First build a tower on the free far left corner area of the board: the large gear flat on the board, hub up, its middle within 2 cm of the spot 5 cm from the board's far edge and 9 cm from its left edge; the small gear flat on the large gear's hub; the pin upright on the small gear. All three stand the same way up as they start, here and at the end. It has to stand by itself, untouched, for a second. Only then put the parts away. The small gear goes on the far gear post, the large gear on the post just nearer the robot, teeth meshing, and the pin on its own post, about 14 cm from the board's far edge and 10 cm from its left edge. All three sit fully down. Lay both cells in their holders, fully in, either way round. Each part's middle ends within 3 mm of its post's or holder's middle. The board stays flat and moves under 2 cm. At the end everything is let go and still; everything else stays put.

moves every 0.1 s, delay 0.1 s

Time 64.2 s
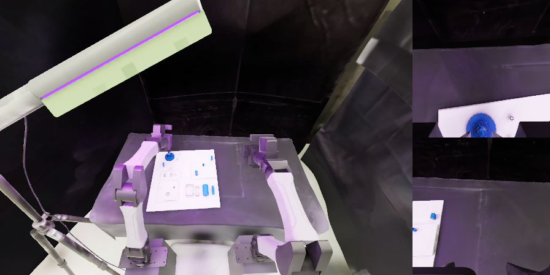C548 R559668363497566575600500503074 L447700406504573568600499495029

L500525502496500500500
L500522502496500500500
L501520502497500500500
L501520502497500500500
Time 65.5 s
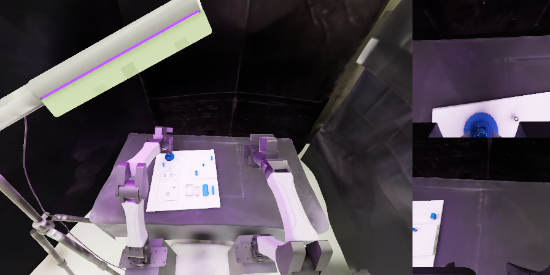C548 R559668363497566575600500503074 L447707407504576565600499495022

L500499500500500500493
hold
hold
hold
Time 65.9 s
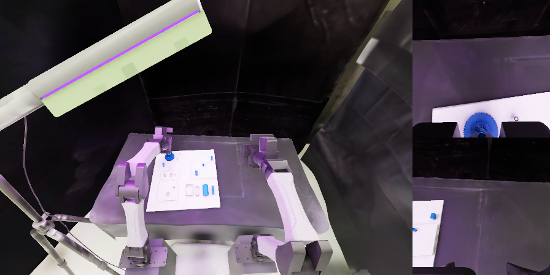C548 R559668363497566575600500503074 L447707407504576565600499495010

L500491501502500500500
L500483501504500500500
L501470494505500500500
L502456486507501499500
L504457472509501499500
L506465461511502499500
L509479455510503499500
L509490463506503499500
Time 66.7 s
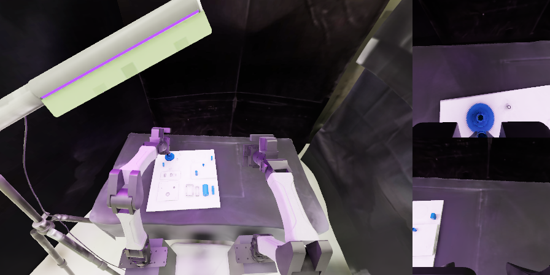C548 R559668363497566575600500503074 L447698399505570571600499494010

L508503469505502499500
L507509475507502499500
L506513474506502499500
L506511477505502499500
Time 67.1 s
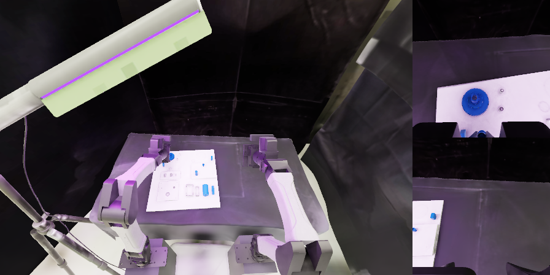C548 R559668363497566575600500503074 L449702389507565575600499492010

L505504482505502499500
L505501488504501499500
L505499493504501500500
L505499495504501500500
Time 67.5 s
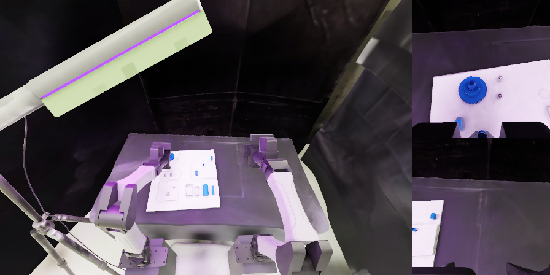C548 R559668363497566575600500503074 L449707385508563577600499491010

L503501495503501500500
L502502495
L502503496
L502504496
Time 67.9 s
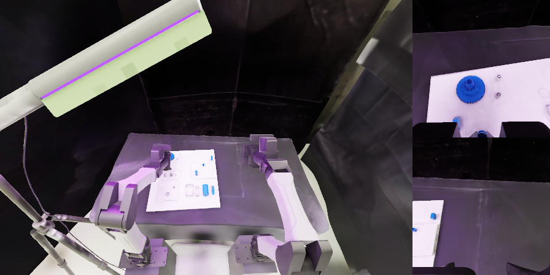C548 R559668363497566575600500503074 L450708385508562578600499491010

L502504495
L502503495
L502502496
L502501496
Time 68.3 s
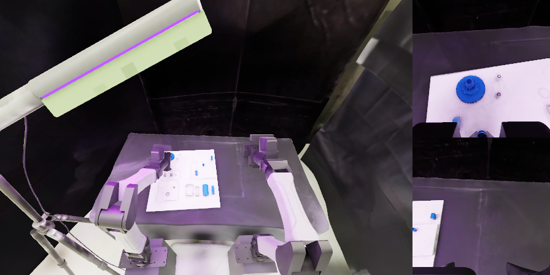C548 R559668363497566575600500503074 L450709385508561579600499490010

L502501496
L502501496
L502500497
L501498498
L500497500
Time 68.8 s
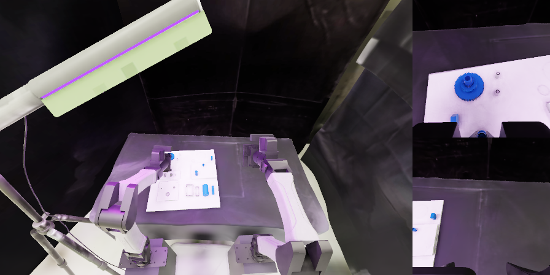C548 R559668363497566575600500503074 L450710384509562578599499490010

L500496500
L500496501
L500496501
L499496501
L499497500
L500498500
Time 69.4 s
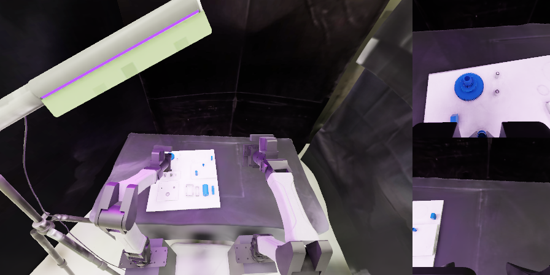C548 R559668363497566575600500503074 L450710384508561579599499490010

hold
hold
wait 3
L500503500
L500506499499500500500
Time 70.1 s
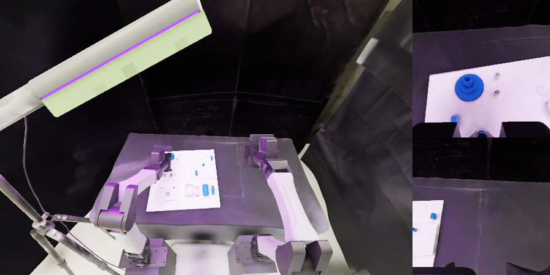C548 R559668363497566575600500503074 L450709384508561579600499490010

L500509499498500500500
L500512498497500500500
L500513499496500500500
L500516498496500500500
L500516498496500500500
L500517498495500500500
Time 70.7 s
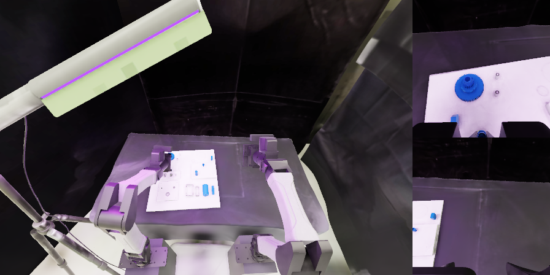C548 R559668363497566575600500503074 L450710384508561579600499490010

L500518499495500500500
L500517499495500500500
L500515499496500500500
L500513500496500500500
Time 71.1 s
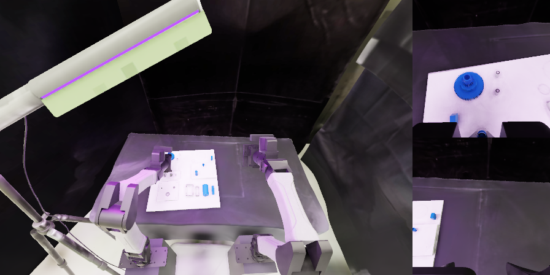C548 R559668363497566575600500503074 L450711383508562578600499490010

L500513500496500500500
L500513500496500500500
L500509500
L500502501
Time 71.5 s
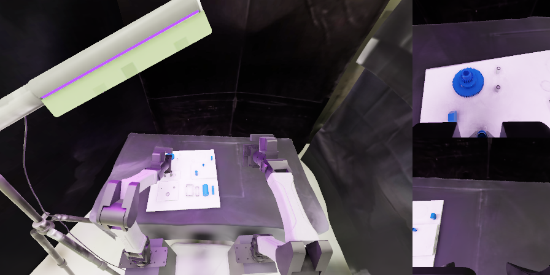C548 R559668363497566575600500503074 L450714383508563577600499490010

L500502501
L500502501
hold
hold
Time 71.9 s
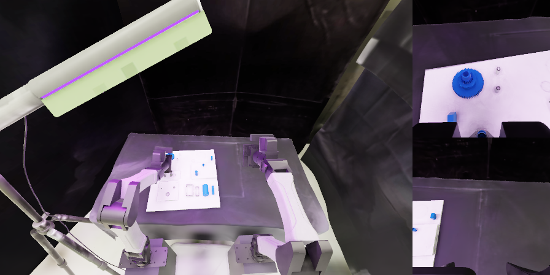C548 R559668363497566575600500503074 L451714383508564577599499490010

hold
hold
hold
hold
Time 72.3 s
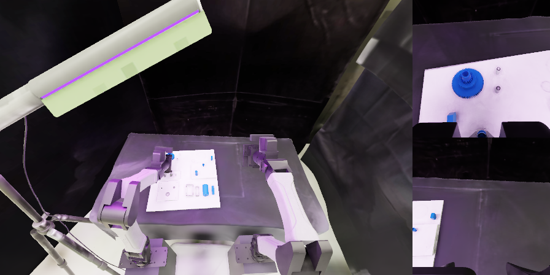C548 R559668363497566575600500503074 L451714384508564577599499490010

L500501499497500500500
L500501500495500501500
L501501500493500501500
L500502500491500501500
L499502501490500501500
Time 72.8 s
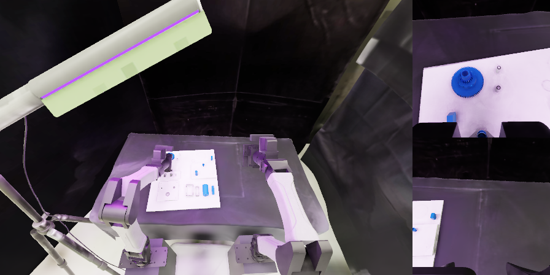C548 R559668363497566575600500503074 L451714384508569572599499490010

L500503501490500501500
L500503500491500501500
L500503500492500501500
L500503500495500500500
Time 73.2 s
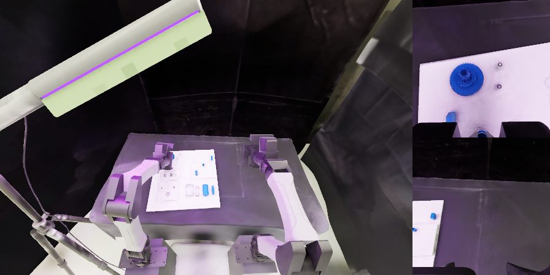C548 R559668363497566575600500503074 L451714384507577564600499490010

L500503500
hold
hold
hold
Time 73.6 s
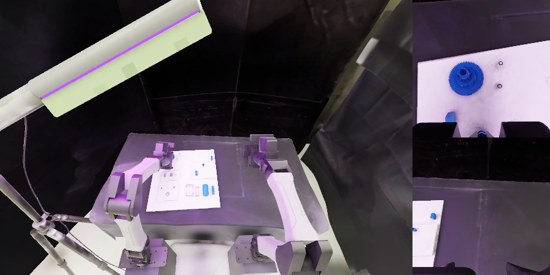C548 R559668363497566575600500503074 L451715384507578562600499490010

L500500500500500500519
L500500500500500500519
L501499501501500500511
L501496503
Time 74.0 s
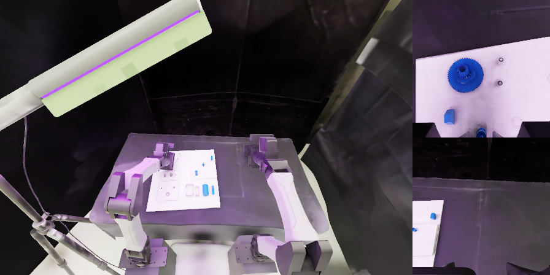C548 R559668363497566575600500503074 L451716383507580560599499490030

L500496503
L500496503
L500496503
L501489503504500500500
L501481504506500500500
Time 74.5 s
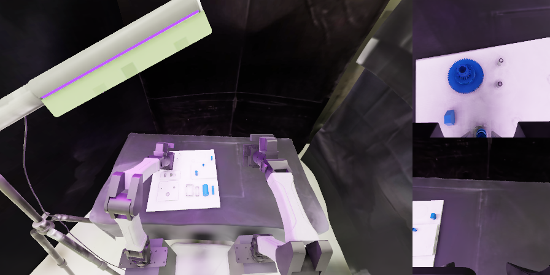C548 R559668363497566575600500503074 L451716383507579560599499490028

L500467503505500500500
L499453503505500499500
L498436511505499499500
L498422522507498499500
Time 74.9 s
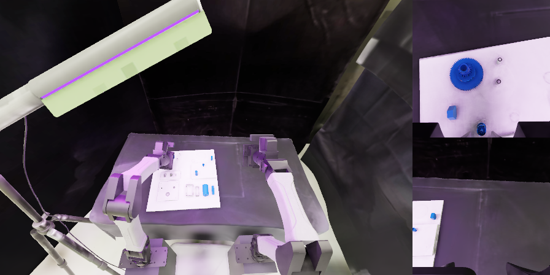C548 R559668363497566575600500503074 L450711382507581559600499490028

L496436535508498499500
L492457543508497499500
L489484539503497500500
L488514528497497500500
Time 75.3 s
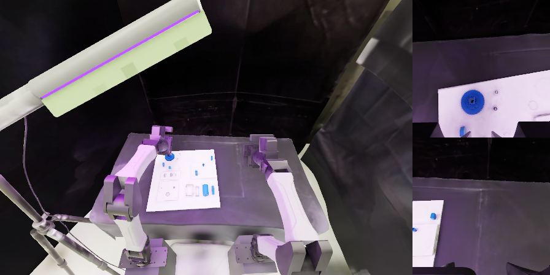C548 R559668363497566575600500503074 L450691394507574566600499491028

L491524520496498501500
L493521516
L493512517
L494505516
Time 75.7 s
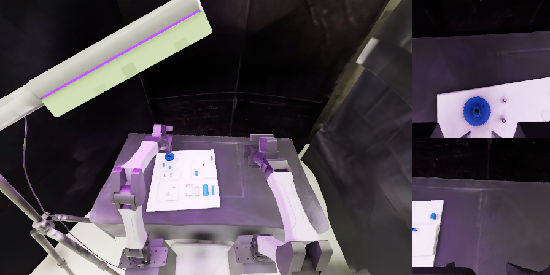C548 R559668363497566575600500503074 L448699399505578562600499493028

L494504513503499500500
L495505509
L495508505
L495513502
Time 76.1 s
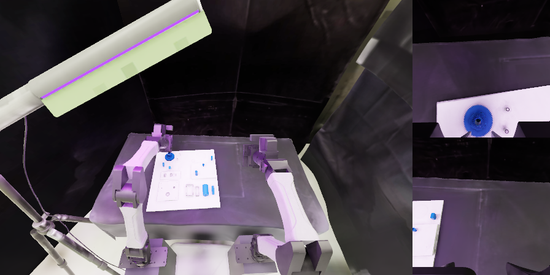C548 R559668363497566575600500503074 L448699403505576565600499494028

L494518499
L494521497496499501500
L494520495496499501500
L495517496496499501500
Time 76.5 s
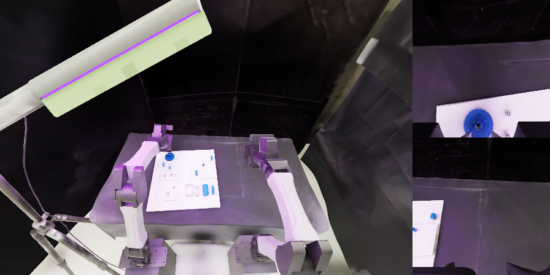C548 R559668363497566575600500503074 L448700404505575566600499494028

L495514496497499500500
L495512497
L495512496
L495512496497499500500
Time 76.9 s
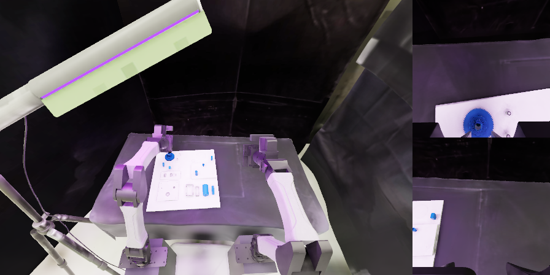C548 R559668363497566575600500503074 L448702404505575566600499494028

L496511497
L498507498
L499503499
hold
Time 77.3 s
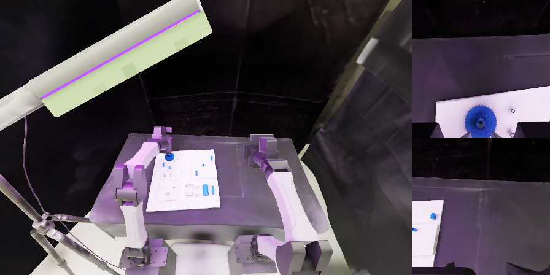C548 R559668363497566575600500503074 L447704403504576564600499495028

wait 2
L500502503
L500504506502500500500
L500507508
L500508507
L500508504
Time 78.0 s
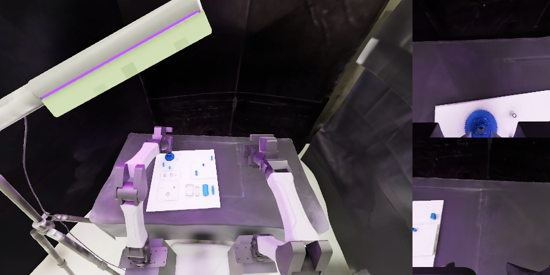C548 R559668363497566575600500503074 L447705405504575566600499495028

L500507504
L500504505
L500501505
L500503503
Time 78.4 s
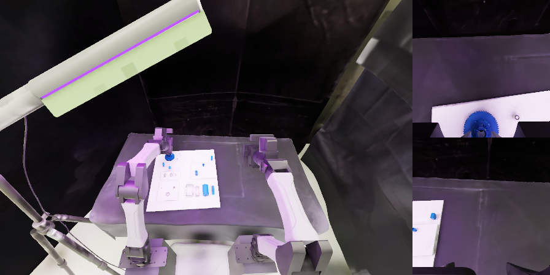C548 R559668363497566575600500503074 L447708406504576565600499495028

L500504503
L500504502
L500506500
L500505499
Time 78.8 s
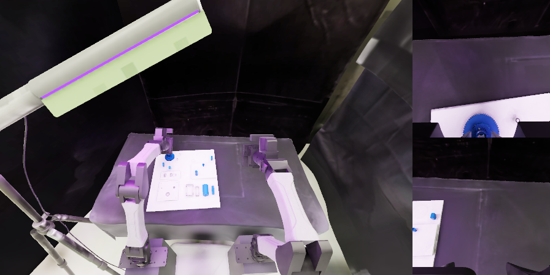C548 R559668363497566575600500503074 L447709407504575566600499495028

L500504499
hold
hold
hold
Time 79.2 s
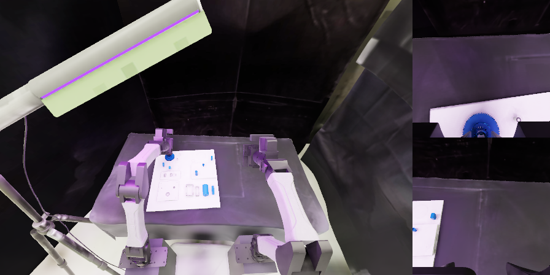C548 R559668363497566575600500503074 L447710407504575566600499495028

hold
L500501500499500500481
L500501500499500500481
L500500500500500500493
hold
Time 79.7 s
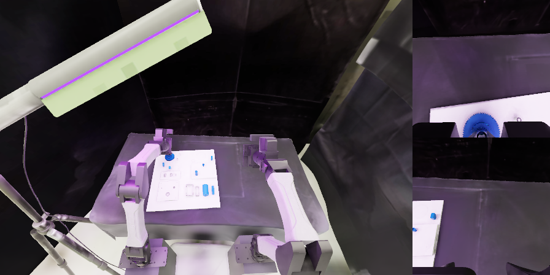C548 R559668363497566575600500503074 L447710407504575566600499495012

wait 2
L500492501501500500500
L500484502503500500500
L506468503504502500500
L513453504505504500500
L526456509508506499500
L533461515513507499500
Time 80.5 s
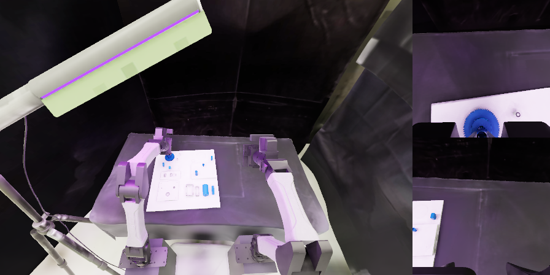C548 R559668363497566575600500503074 L447709405504578563600499495012

L539470512512508499500
L536475509510507499500
L528480505507505499500
L519485505506504499500
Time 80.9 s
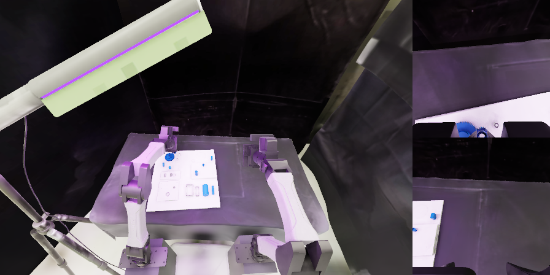C548 R559668363497566575600500503074 L456705409509573568599499488012

L514490504506503499500
L512494503505502499500
L511499498503502500500
L511501497502503500500
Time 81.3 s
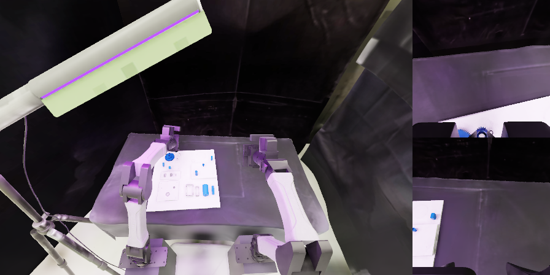C548 R559668363497566575600500503074 L458705411510570571599499487012

L512501498502503500500
L511500499502503500500
L510499499
L509498498
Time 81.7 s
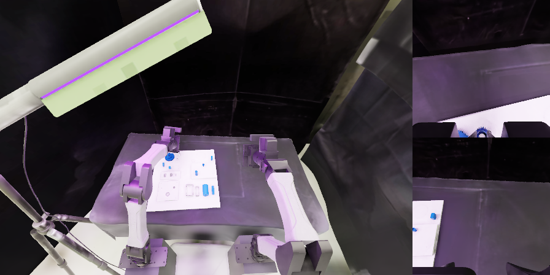C548 R559668363497566575600500503074 L459706411511569572599499486012

L509498498
L509498498
L507497499
L504496500
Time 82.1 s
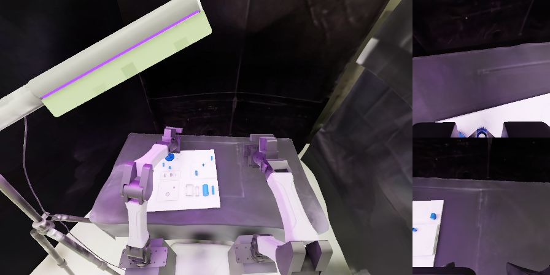C548 R559668363497566575600500503074 L461707410512569572599499485012

L501495500
L500495501
L500496501
L500496501
L500496500
L500496500
L500496500
L500496500
L500496500
L500496500
L500496500
L500497500
L501496500
L501496500
L502502500500500500500
L501507500499500500500
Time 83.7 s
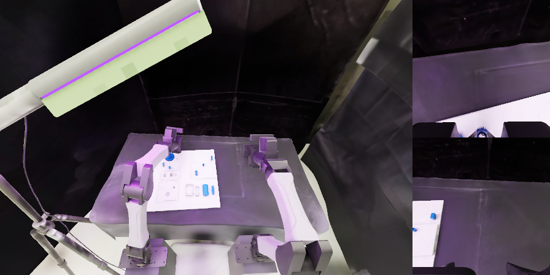C548 R559668363497566575600500503074 L462706410512568572599499484012

L500508499
L500511499497500500500
L500513499497499500500
L500514499497499500500
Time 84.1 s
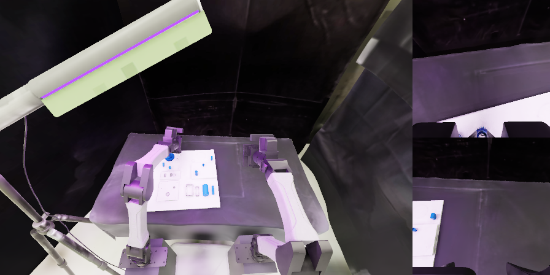C548 R559668363497566575600500503074 L462707410512568572599499484012

L500516499496499500500
L500518499496500500500
L500519499496500500500
L500521500495500501500
L500522500495499501500
L500522500495499500500
L500522500495499500500
L500522500495500500500
L500522500495500501500
L500522500495500501500
L500518500496499500500
L500508501
L500504501
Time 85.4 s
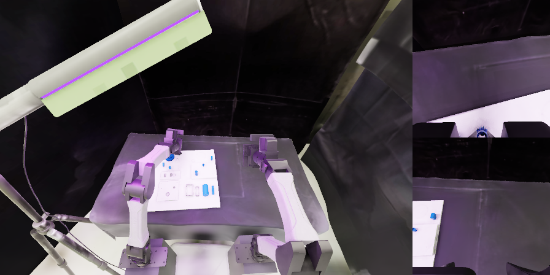C548 R559668363497566575600500503074 L462711410512571570599499484012

L500503501
L499502500
hold
hold
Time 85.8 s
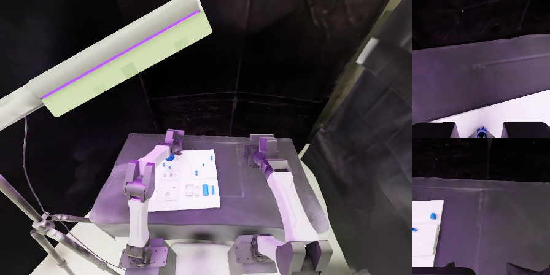C548 R559668363497566575600500503074 L462712410512571569599499484012

hold
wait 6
L500499500499500501500
L500500500
L500503501498500501500
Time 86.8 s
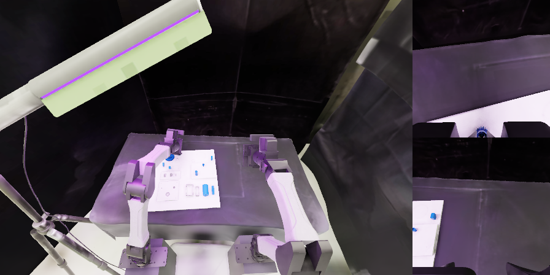C548 R559668363497566575600500503074 L462712410512572569599499484012

L500506501497501501500
L500508501497501501500
L500509501497501501500
L500510501497501501500
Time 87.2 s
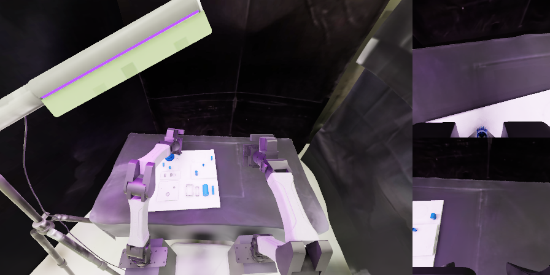C548 R559668363497566575600500503074 L462712410512573567599499484012

L500509501
L500509501498500501500
L500507500
L500506500
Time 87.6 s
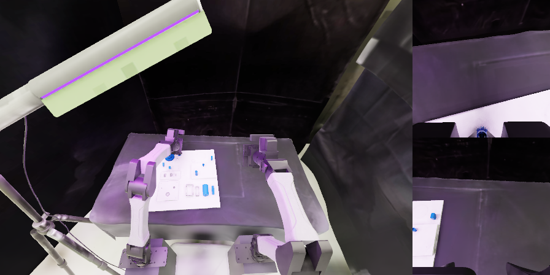C548 R559668363497566575600500503074 L462714410511575566599499484012

L500505500
L500505500
L500505500
L500505500
L500503500
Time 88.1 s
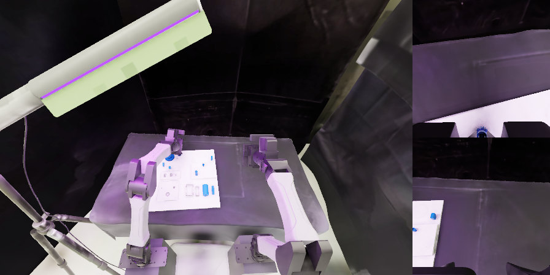C548 R559668363497566575600500503074 L462715410511575565599499484012

hold
hold
hold
L500500500500501500518
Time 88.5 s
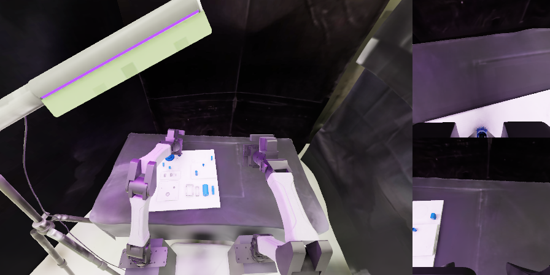C548 R559668363497566575600500503074 L462715410511575565599498484012

L500500500500501500518
L500500501500501500512
L500498502
L500497502
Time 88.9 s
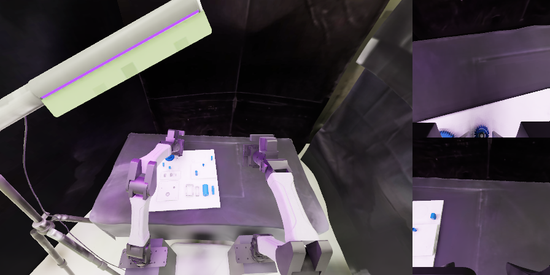C548 R559668363497566575600500503074 L462716410511576564599498484030

L500496502
L501496502
L501488503503500500500
L501480504504500500500
L499466503504499500500
L497453502503498500500
L485450498504496500500
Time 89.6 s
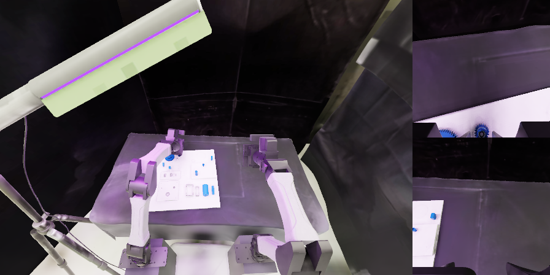C548 R559668363497566575600500503074 L462714409511577562599498484030

L474450495505494499500
L471457491504494500500
L467472491504494500500
L470487490503494500500
